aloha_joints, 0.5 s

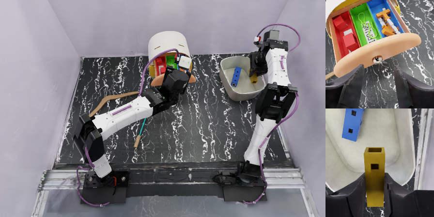R joints -14 129 129 -66 -3 -8, 486 -420 149, 40 -6 -91, -8 -100 3, 24. L joints -54 97 84 -13 -39 -5, 366 -14 269, 92 -19 -34, -27 -95 -18, 47. Camera -178 25 951, 50 2 -86, 0 -100 -3
[-0.936, 1.687, 1.474, -0.234, -0.676, -0.093, 0.52, -0.245, 2.252, 2.245, -1.150, -0.054, -0.144, 0.27]

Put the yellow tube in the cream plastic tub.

[-0.995, 1.768, 1.310, 0.045, -0.980, -0.315, 0.53, -0.258, 2.281, 2.071, -0.958, -0.102, -0.211, 0.00]
